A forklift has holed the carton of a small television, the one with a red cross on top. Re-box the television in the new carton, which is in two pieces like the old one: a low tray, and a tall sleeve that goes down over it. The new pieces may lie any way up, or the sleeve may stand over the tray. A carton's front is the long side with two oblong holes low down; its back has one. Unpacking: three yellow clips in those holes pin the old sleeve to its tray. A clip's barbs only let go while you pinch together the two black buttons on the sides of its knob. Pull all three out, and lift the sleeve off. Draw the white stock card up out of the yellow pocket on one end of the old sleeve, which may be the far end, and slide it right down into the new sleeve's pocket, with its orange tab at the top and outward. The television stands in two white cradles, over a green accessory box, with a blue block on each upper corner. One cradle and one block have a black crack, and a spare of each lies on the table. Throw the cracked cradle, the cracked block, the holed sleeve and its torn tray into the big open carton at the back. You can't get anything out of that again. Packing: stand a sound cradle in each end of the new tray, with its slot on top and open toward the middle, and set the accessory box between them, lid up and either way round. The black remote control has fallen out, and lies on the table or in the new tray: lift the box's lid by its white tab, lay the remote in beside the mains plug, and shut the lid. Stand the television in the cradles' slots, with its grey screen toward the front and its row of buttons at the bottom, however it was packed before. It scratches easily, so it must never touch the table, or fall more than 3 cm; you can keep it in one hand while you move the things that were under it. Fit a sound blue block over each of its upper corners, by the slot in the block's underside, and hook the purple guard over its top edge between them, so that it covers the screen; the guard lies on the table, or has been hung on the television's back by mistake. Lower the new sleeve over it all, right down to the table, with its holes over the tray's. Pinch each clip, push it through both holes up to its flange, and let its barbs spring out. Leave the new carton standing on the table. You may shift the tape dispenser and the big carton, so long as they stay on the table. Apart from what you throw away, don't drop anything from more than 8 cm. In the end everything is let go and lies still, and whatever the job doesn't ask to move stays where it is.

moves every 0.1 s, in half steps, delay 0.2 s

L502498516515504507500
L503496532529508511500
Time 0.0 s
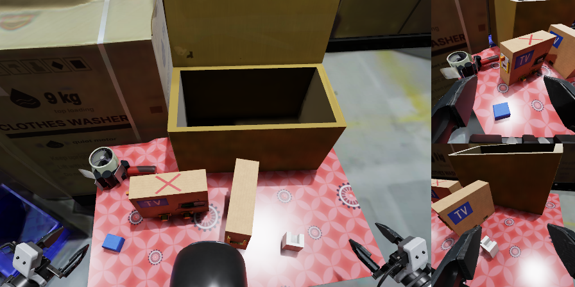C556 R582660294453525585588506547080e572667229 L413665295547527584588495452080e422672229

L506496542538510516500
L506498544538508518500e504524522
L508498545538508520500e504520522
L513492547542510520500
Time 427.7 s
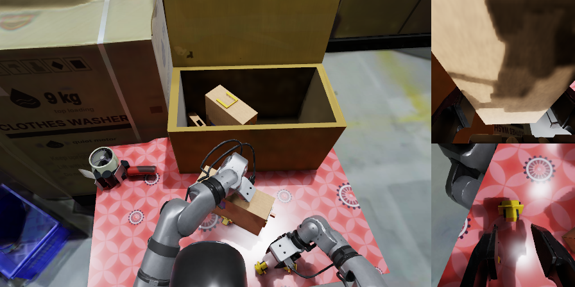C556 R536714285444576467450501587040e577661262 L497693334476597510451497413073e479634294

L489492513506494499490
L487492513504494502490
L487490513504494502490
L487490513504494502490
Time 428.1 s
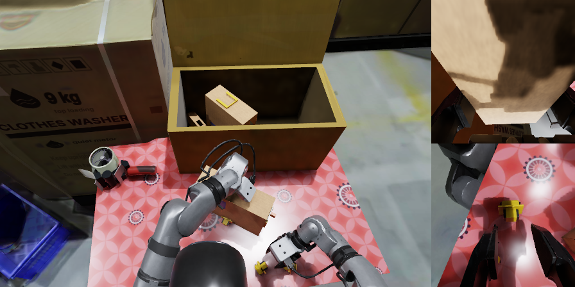C556 R536714285444576467450501587040e577661262 L497693334476597510451497413073e479635294

L489492513506496499490
L489492513506496499490
L489492513504496502490
L489490513504494502490
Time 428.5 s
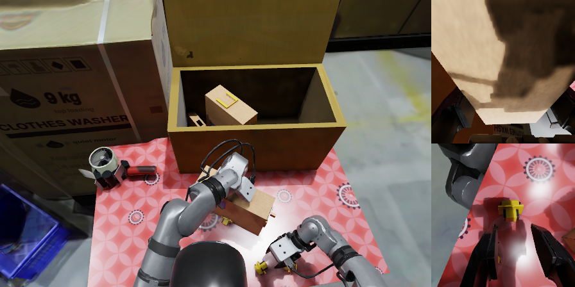C556 R536714285444576467450501587040e577661262 L497693334476597510451497413073e479635294

L489490513506494501490
L489492513506494499490
L487492513504494500490
L487490513504494500490
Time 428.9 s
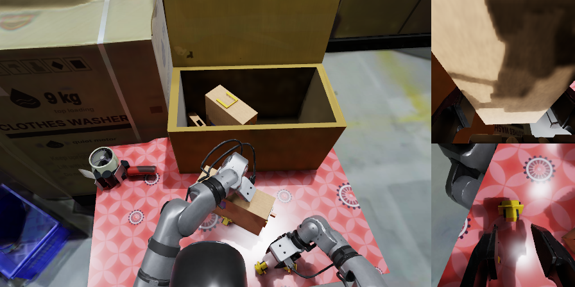C556 R536714285444576467450501587040e577661262 L497693334476597510451497413073e479635294

L489490513504496502490
L489490513506494501490
L487492515506494499490
L487492513504494500490
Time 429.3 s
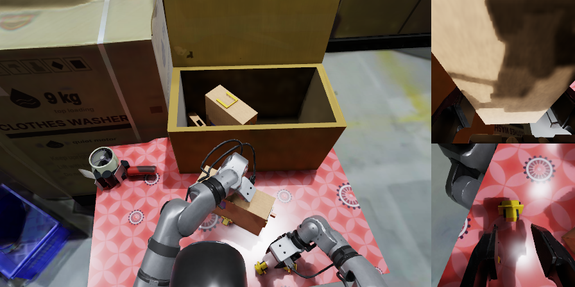C556 R536714285444576467450501587040e577661262 L497693334476597510451497413073e479635294

L489492513504496502490
L489490513504496502490
L489492513506494499490
L489492513506494499490
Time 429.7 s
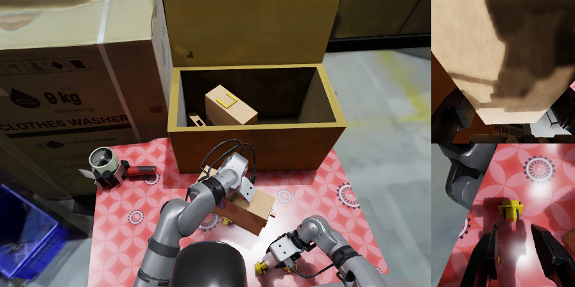C556 R536714285444576467450501587040e577661262 L497693334476597510451497413073e479635294

L487492513504494502490
L487490513504494502490
L487490513504494502490
L489492513504494500490
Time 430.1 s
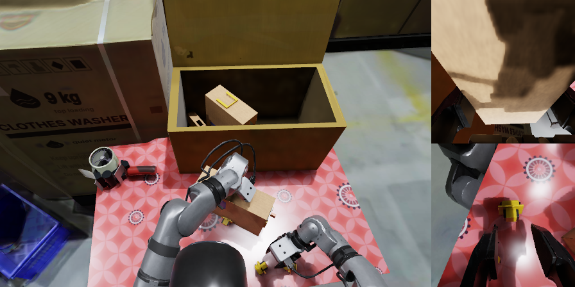C556 R536714285444576467450501587040e577661262 L497693334476597510451497413073e479635294

L489492513506494499490
L489492513506496501490
L487492513504496502490
L487490513504494502490
L489490513504494500490
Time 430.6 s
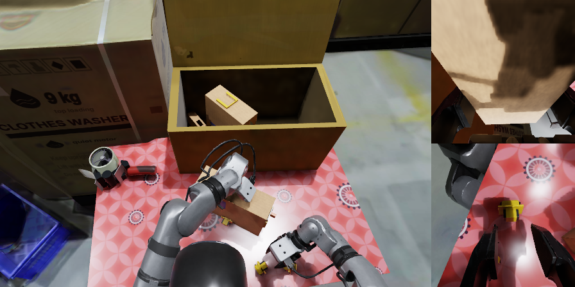C556 R536714285444576467450501587040e577661262 L497693334476597510451497413073e479635294

L489492513506494499490
L489492513506494499490
L487492513504494502490
L487492513504494502490
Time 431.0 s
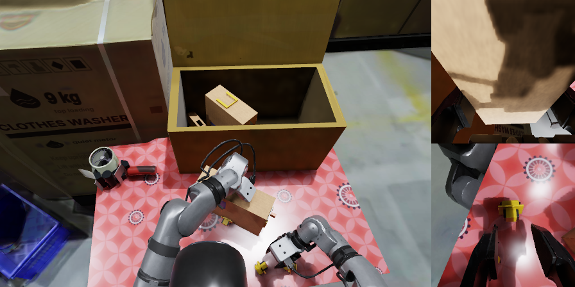C556 R536714285444576467450501587040e577661262 L497693334476597510451497413073e479635294

L487490513506494501490
L489492513506496499490
L489492513504494502490
L489490513504494502490
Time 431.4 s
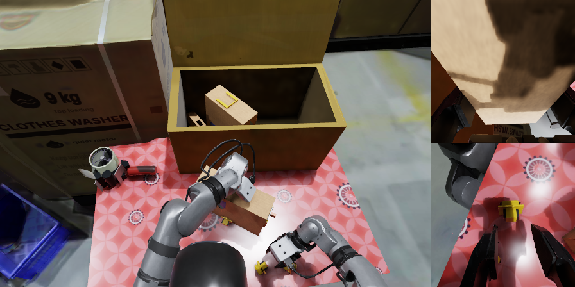C556 R536714285444576467450501587040e577661262 L497693334476597510451497413073e479635294

L487490515504494500490
L487492513506496499490
L487492513506496499490
L487492513504494502490
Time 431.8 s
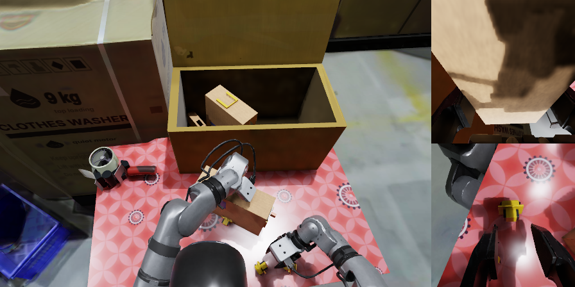C556 R536714285444576467450501587040e577661262 L497693334477597510451497413073e479635294

L489492513504494502490
L489490515506494501490
L489492513506496499490
L489492513504496500490
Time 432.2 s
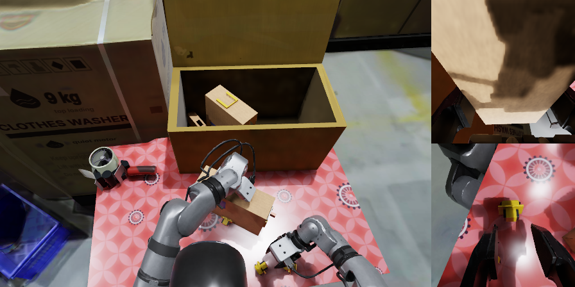C556 R536714285444576467450501587040e577661262 L497693334477597510451497413073e479635294

L489492511504494502490
L489490513504494502490
L489492513506494501490
L489492513506494499490
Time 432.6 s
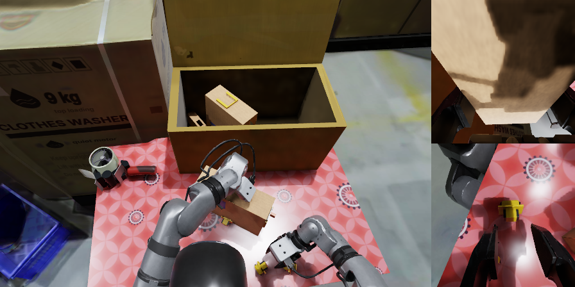C556 R536714285444576467450501587040e577661262 L497693334477597510451497413073e479635294

L489492513504494500490
L489490513504494502490
L487490513504494502490
L489492513506496501490
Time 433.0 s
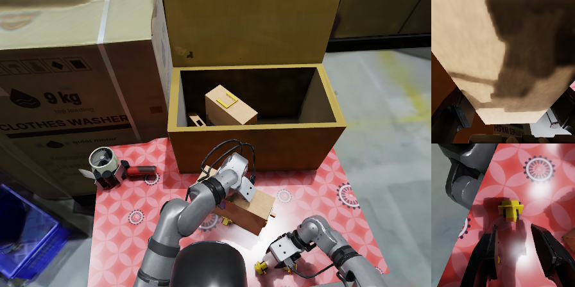C556 R536714285444576467450501587040e577661262 L497693334477597510451497413073e479635294

L487492513506496499490
L487492513504494500490
L489492513504494502490
L489490513504494502490
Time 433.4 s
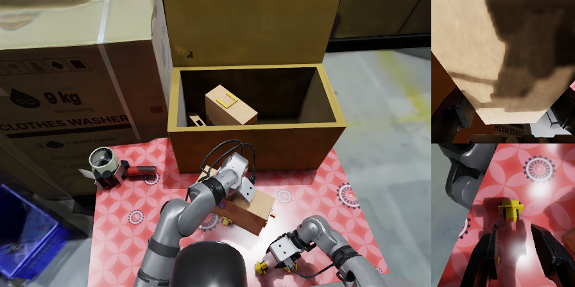C556 R536714285444576467450501587040e577661262 L497693334476597510451497413073e479635294

L489492513506496501490
L489492513504496500490
L487492513504494502490
L487490513504494500490
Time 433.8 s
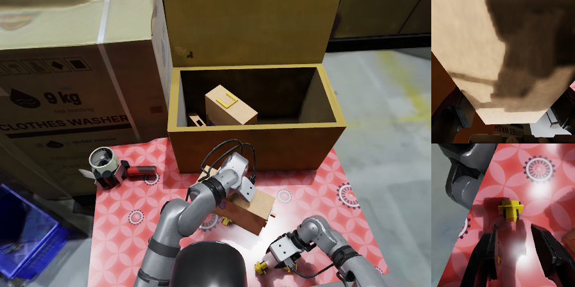C556 R536714285444576467450501587040e577661262 L497693334476597510451497413073e479635294

L487492513506494499490
L489492513504494500490
L487492513504494502490
L489490513504494502490
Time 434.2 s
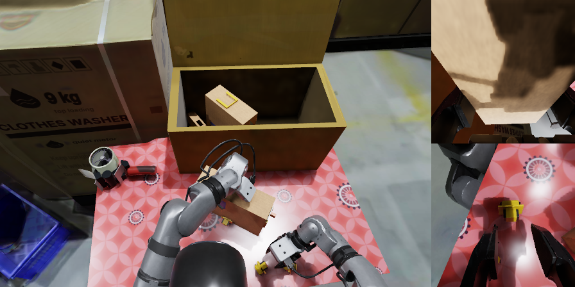C556 R536714285444576467450501587040e577661262 L497693334477597510451497413073e479635294

L489492513506496501490
L483492514506510501490
L477492514506524499490
L475492512504536502490
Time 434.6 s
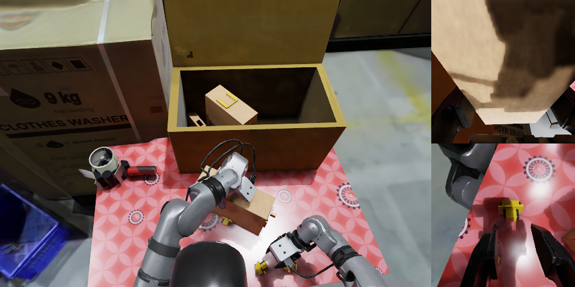C556 R536714285444576467450501587040e577661262 L497693334477597510451497413073e479634294

L477494510504540504490
L479494510504540504490
L477494510504540504490
L479494510504540502490
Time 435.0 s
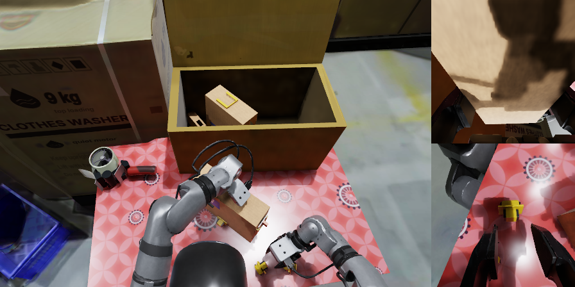C556 R536714285444576467450501587040e577661262 L495693334481597514434498425073e474631295

L479494510504540502490
L481494508504540502490
L482494506506540501490e462496502
L484496504506540501490e462498502
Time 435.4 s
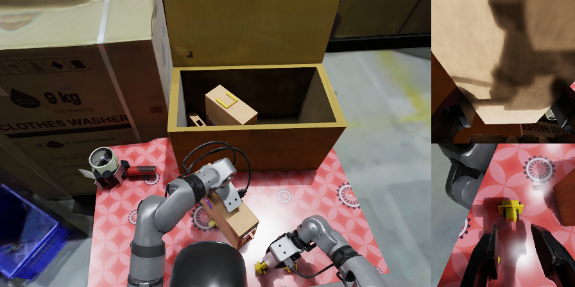C556 R536714285444576467450501587040e577661262 L492693334485597518417498444073e468628294

L486496503504540502490
L488496499504542502490
L488496497502542502490
L489496493502540502490
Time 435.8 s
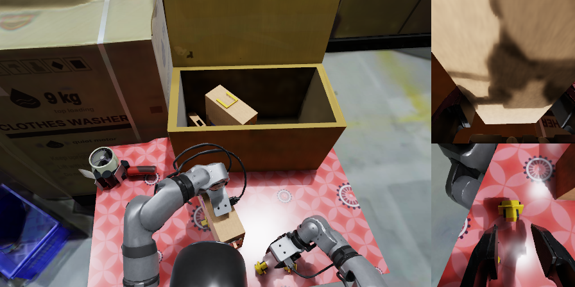C556 R536714285444576467450501587040e577661262 L490693333491597523406499466073e462627294

L489496493502540502490
L491496495502528502490
L491496495502526502490
L491496493502526502490
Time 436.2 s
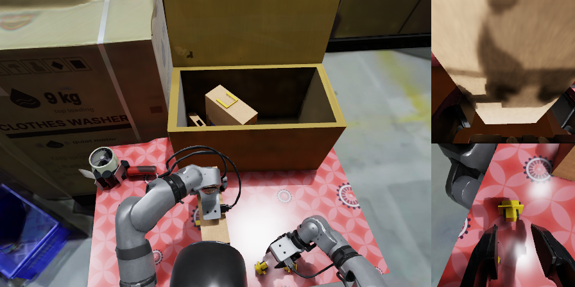C556 R536714285444576467450501587040e577661262 L489693332497597525401500489073e459626294

L491496495502526502490
L494496499500516502490e484504502
L494496503500506502490e488506501
L496494504
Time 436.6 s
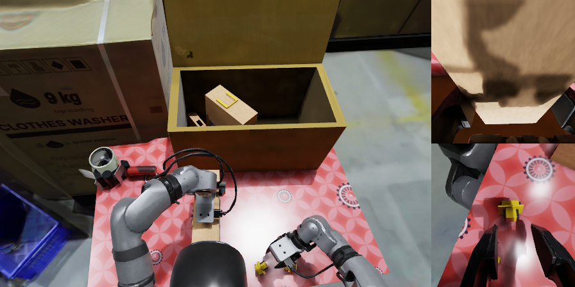C556 R536714285444576467450501587040e577661262 L489693330501597525400499505073e457626293

L494494505
L494496505
L494496505
L494496505
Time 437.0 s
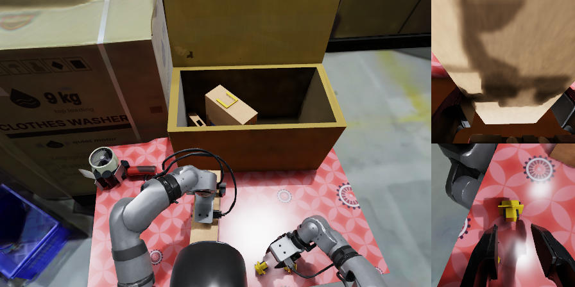C556 R536714285444576467450501587040e577661262 L489693330501597525400499507073e456627293

L494496505
L495496507
L493496507
L495496507
L495496507
L495496507
L495496507
L495496507
L494498505
L494498505
L496498504
L496498502
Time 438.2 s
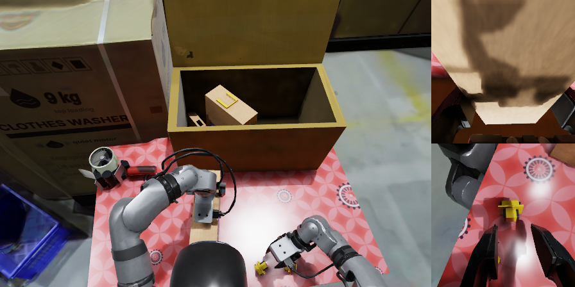C556 R536714285444576467450501587040e577661262 L488693330501597525400499507073e456627293

L496498502
L496498502
L496498502
L496498502
hold
L498498502502500500514
L498498502502500500508
L500498502502500500506
hold
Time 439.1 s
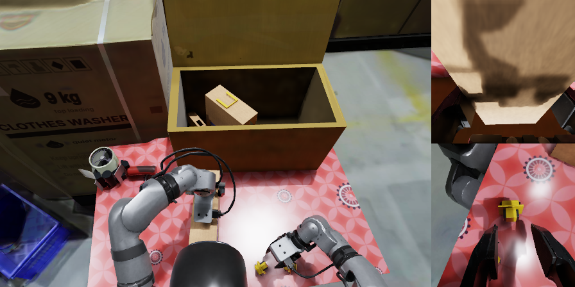C556 R536714285444576467450501587040e577661262 L488693330501597525400499507076e455627293

hold
hold
hold
hold
hold
